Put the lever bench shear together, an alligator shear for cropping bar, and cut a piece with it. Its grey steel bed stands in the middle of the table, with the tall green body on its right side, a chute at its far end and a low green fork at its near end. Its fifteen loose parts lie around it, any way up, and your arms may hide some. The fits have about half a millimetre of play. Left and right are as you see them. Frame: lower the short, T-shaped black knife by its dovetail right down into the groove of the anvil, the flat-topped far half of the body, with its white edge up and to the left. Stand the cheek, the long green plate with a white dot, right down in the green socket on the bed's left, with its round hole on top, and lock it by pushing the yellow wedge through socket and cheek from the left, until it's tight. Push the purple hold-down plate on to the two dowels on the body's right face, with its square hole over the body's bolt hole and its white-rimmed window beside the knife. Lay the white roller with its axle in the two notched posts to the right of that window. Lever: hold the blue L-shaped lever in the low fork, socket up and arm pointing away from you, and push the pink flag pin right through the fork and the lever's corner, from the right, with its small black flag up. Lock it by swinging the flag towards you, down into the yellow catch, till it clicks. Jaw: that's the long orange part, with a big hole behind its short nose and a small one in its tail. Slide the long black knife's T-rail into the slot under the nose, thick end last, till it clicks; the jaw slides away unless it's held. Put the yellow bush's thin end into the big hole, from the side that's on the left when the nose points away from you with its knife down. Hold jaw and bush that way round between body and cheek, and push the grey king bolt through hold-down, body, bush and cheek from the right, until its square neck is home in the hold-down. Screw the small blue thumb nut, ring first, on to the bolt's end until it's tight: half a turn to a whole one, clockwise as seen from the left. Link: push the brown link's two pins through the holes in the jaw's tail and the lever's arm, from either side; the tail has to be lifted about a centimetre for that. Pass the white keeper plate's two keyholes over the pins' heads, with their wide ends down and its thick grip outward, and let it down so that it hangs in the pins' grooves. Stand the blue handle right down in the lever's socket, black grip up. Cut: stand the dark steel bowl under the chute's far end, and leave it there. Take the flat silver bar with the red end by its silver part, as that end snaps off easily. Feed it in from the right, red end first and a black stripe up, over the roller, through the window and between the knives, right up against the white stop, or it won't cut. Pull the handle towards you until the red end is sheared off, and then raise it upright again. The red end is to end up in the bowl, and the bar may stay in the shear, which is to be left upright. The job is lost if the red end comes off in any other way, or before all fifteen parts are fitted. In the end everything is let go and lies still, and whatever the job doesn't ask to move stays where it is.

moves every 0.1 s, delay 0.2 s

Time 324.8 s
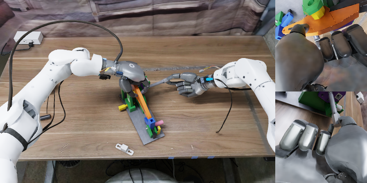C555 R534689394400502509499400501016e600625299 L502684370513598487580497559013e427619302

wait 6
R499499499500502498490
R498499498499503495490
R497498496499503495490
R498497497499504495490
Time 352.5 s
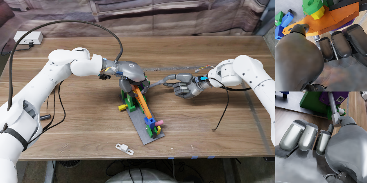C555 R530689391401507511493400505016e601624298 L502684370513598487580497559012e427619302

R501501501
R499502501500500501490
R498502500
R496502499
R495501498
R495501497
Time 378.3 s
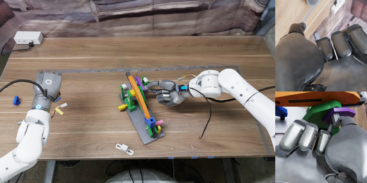C555 R512689383402507516494400504016e604629293 L415679376461579547484444581027e390626243

L476508502501483490500
L476507502501483490500
L476505504502483491500
L477505504502483491500
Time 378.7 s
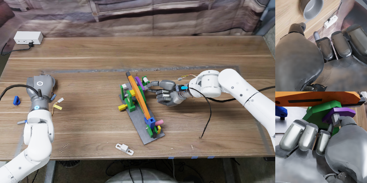C555 R512689383402507516494400504016e604629293 L406683376461584538458447574027e396635244

L477506503501483491500
L478506504501484491500
L477506504501484491500e523520511
L476505504502483491500e526520511
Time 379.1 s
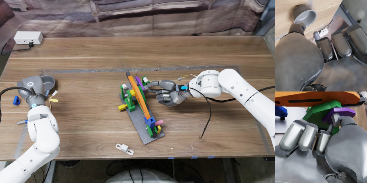C555 R512689383402507516494400504016e604629293 L396686376464588531436452560027e402643248

L475507503502482490500
L475506503501482491500
L476504504501483491500
L477504505502483491500e529511520
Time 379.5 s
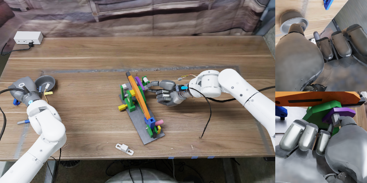C555 R512689383402507516494400504016e604629293 L387689376468591525418460542027e411649253

L477505504502483491500e532511521
L477510502501482489500
L474507503501482490500
L475504505502483491500
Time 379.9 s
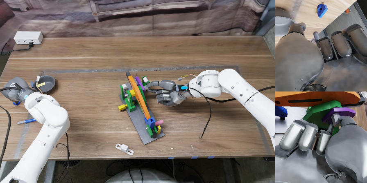C555 R512689383402507516494400504016e604629293 L378692376474594520407470520027e420652262

L476504504502483491500e529494532
L477505503502483491500e530490534
L481509502501484489500
L485504502501489493500
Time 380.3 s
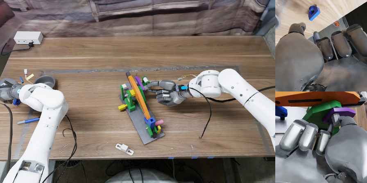C555 R512689383402507516494400504016e604629293 L368694377479596517402479500027e428651273

L490502503501493496500
L493507503501494497500e516491516
L495508502500495497500e517491516
L498510501500495495500
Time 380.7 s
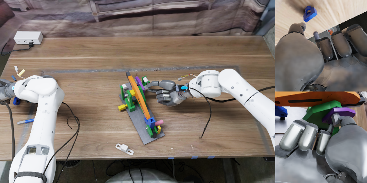C555 R512689383402507516494400504016e604629293 L362697377485598516402488482027e434645283

L496508501501496496500
L496505503501497497500
L497505502500497498500
L497504502500497498500
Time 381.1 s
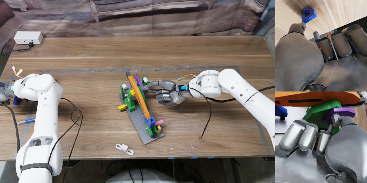C555 R512689383402507516494400504016e604629293 L359700377489598516403492477027e437642288

L500502502
L501500502e506497504
L502500502e506499503
L504503502
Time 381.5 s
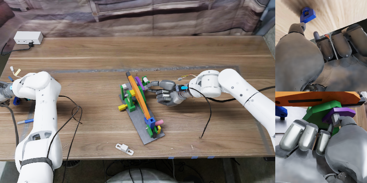C555 R512689383402507516494400504016e604629293 L358701377489598515404493474027e438639291

L502501501
L502499502
hold
hold
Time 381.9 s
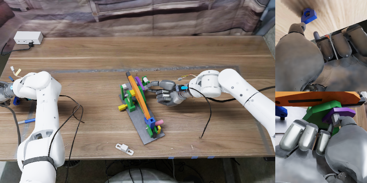C555 R512689383402507516494400504016e604629293 L358702378490598515404495474027e439639292

hold
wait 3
L499509499
L498515499
L500514498
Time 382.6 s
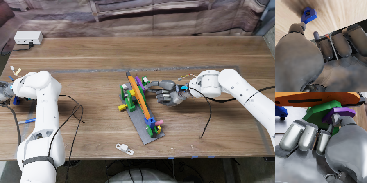C555 R512689383402507516494400504016e604629293 L358702378490598516404494474027e439639292

L500511500
L499510501
L500510500
L500509500
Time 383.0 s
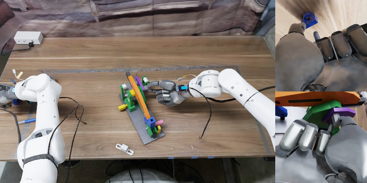C555 R512689383402507516494400504016e604629293 L358706378490598516404494474027e439638293

L500507501
L500507501
L500507501
L500507500
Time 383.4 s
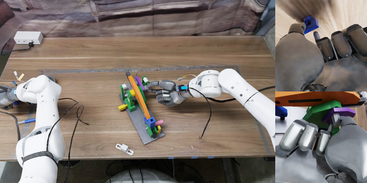C555 R512689383402507516494400504016e604629293 L358710378490598516404494474027e439636294

L500504500500499500474
L500502500500499500474
L501500501500500499494
L500500500500500500494
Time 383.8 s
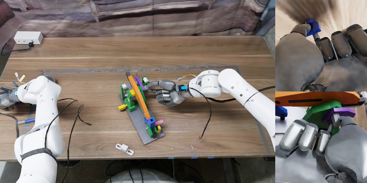C555 R512689383402507516494400504016e604629293 L358711378490598515404494473008e438635295

L499500499500500500494
hold
hold
hold
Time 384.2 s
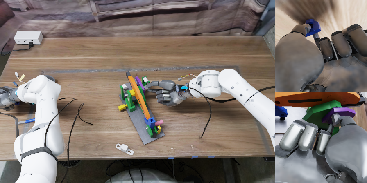C555 R512689383402507516494400504016e604629293 L358711379490598516404495473008e438634296

hold
L500483498
L502465497
L506459501502503501494
L512465503503505500494
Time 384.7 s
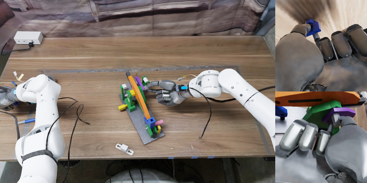C555 R512689383402507516494400504016e604629293 L358708377492599514404496473008e438637294

L515470501503506499494
L514470502503506499494
L508481502502503500494e505509491
L503493502e510504498
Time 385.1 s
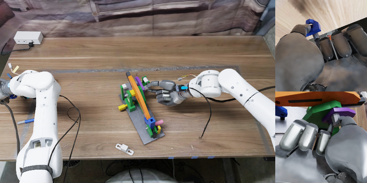C555 R512689383402507516494400504016e604629293 L363694377494598518402498478008e437644287

L505505500
hold
hold
hold
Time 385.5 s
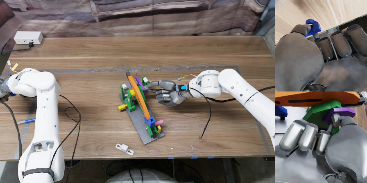C555 R512689383402507516494400504016e604629293 L364691378494598519402498480008e438645285

hold
hold
L501500501e500501499
L501500502501501500494e500501498
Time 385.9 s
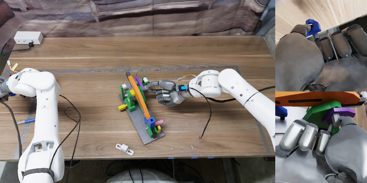C555 R512689383402507516494400504016e604629293 L364691378494598519402498480008e438645285

L502500504502502499494e499502498
L502501506502502499494e497501498
L502501507502503499494e496500498
L502499510502504499494e495501498
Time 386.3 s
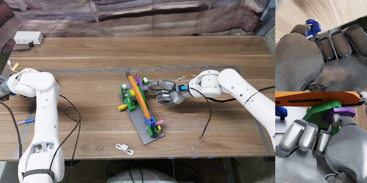C555 R512689383402507516494400504016e604629293 L364691379495598521402499481008e438646284

L504499512503504498494e494501497
L506498513504505498494e494501497
L507497515505506499494e493502495
L509498516505506498494e492502495
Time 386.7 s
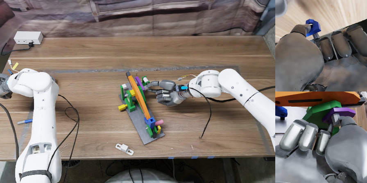C555 R512689383402507516494400504016e604629293 L367691384500597526401504487008e436646284

L511496518505507498494e491501496
L513494520506507497494e491501495
L515494520507508497494e491501494
L518493520507508497494e490502493
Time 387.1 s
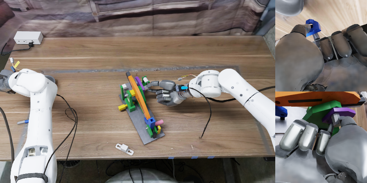C555 R512689383402507516494400504016e604629293 L371691391508594533400509497008e433647282

L521493520507508496494e489501493
L524491520508509496494e489501493
L527489519509509496494e489502492
L530489518509509495494e488501492
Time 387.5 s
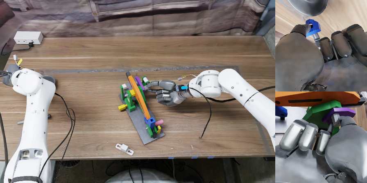C555 R512689383402507516494400504016e604629293 L380688401518589542402516510008e430647279

L533488517509510494494e488500492
L534486515509510493494e488500492
L537486512508509493494e488500492
L539485510508508492494e488499492
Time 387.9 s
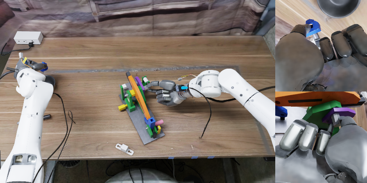C555 R512689383402507516494400504016e604629293 L394684409533580550406523526008e425647276

L541485507508509491494e487499491
L541485504508508491494e487499490
L541486500507507490494e487499490
L543486497506507489494e488498490
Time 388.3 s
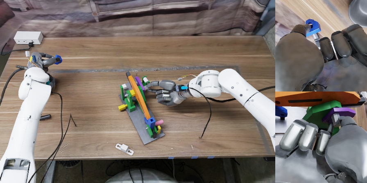C555 R512689383402507516494400504016e604629293 L409678414548569554413530539008e421647273

L542487494505507488494e488498490
L540487491505506488494e487498490
L538489489504505487495e487497490
L537491486502504486495e488497490
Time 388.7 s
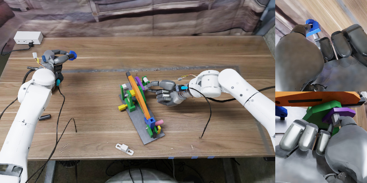C555 R512689383402507516494400504016e604629293 L429671413566551555425542551008e416646268

L535493484500504486495e489497491
L533495482499503486495e488496491
L530497481498502486495e488495491
L528500479496501487495e489496491
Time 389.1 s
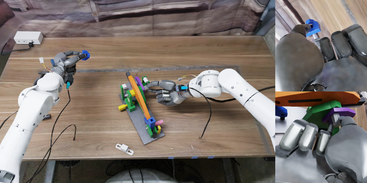C555 R512689383402507516494400504016e604629293 L444666409579533552439555557008e411645264

L525502479495501487495e490496491
L523504478494500486495e490495491
L519507477492499487495e490495491
L518510476491499488495e490495492
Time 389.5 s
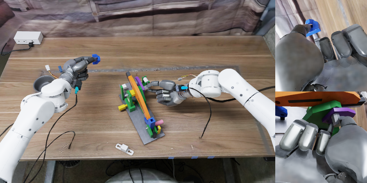C555 R512689383402507516494400504016e604629293 L455665402584519550452568555008e408643261

L516511477491499488495e491494492
L514514477490498489495e491494492
L513516476488498490495e492495493
L512517475488498491495e492495493
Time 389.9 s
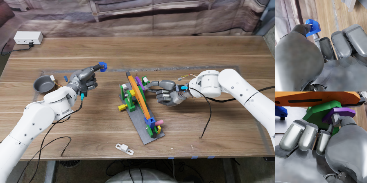C555 R512689383402507516494400504015e604629293 L464668393586505551469584544008e404641257

L510517476489498492495e492495493
L509518476488498492495e493495494
L508518476488498493495e494495494
L506517477489498494495e494495495
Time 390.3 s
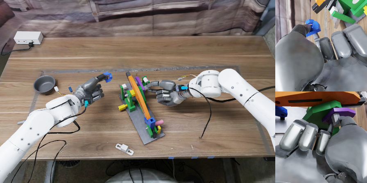C555 R512689383402507516494400504015e604629293 L468673385585501553479593531008e401639255

L506517478489498495495e495495495
L505516479490498496495e495496496
L505514481491498497495e496496496
L504513483492499497495e497497497
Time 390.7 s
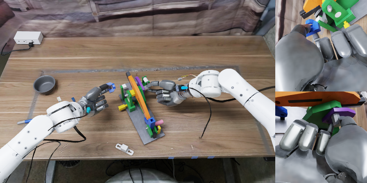C555 R512689383402507516494400504015e604629293 L472680375583501556490599513008e399637253

L503511485493499497495e497497497
L501510488494499498495e497498498
L501508491496500499495e498498499
L500505495e499499499
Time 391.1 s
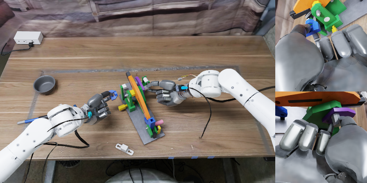C555 R512689383402507516494400504015e604629293 L474684369582502558495600503008e398636252

L500503497e500500500
L500501498
hold
hold
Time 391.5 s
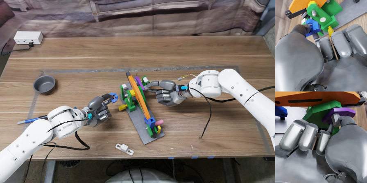C555 R512689383402507516494400504015e604629293 L474685367582503557496600500008e397636251

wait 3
L494503502501503507495
L488506505502507514495
L485505508503509516495
L485504509504509516495
L485504508503509517495e495484517
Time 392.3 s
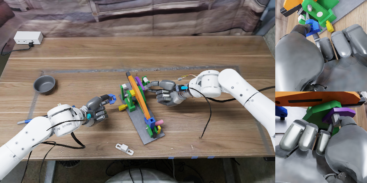C555 R512689383402507516494400504015e604629293 L471688367584513552484599502008e396634254

L485505507503509517495e496484517
L485504509504509517495
L486505507503509516495
L486505507503509516495
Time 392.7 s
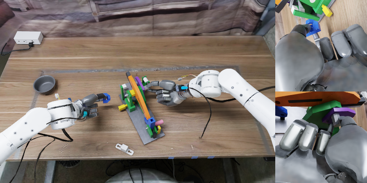C555 R512689383402507516494400504015e604629293 L465690370585532542461592509008e395629259

L485505508503508516495
L486505508503508516495
L488504507503509516495
L488505506503509516495
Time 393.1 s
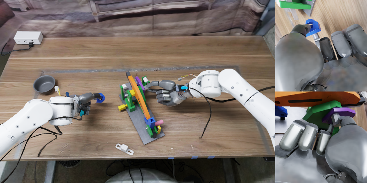C555 R512689383402507516494400504015e604629293 L459693372580550533442579518008e395626264

L488505507503509516495
L489505506503510516495
L489505506503510515495
L488506506503509515495
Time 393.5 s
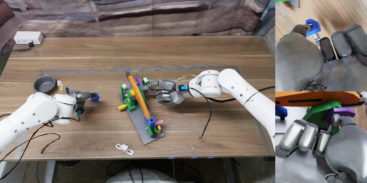C555 R512689383402507516494400504015e604629293 L452695374569568526428563529008e396625268

L488507506503509516495
L489506505502509516495
L489506505502509516495
L488506506503509516495
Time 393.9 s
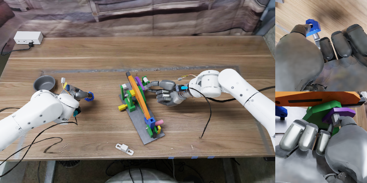C555 R512689383402507516494400504015e604629293 L446697376554581520420543542008e397623271

L489507505502509516495
L489508504502509516495
L488507505503509516495
L487508504502509516495
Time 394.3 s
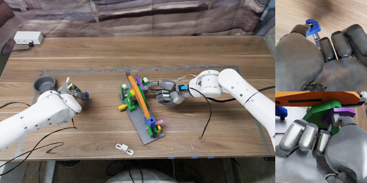C555 R512689383402507516494400504015e604629293 L440700379536592518418522553008e398622274

L488509503502509516495
L492511503501506511495
L496514500500503506495
L497512501500502504495
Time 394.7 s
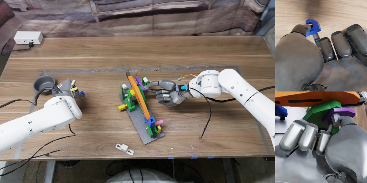C555 R512689383402507516494400504015e604629293 L435702381517597518423502563008e398621276

L498509502500502503495
L499508502501502503495
L499507502501501503495
L499508501500501502495
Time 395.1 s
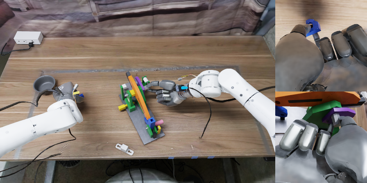C555 R512689383402507516494400504015e604629293 L434707381512598517425497566008e400622277

L498508500500501502495
L498506500
L500503500
hold
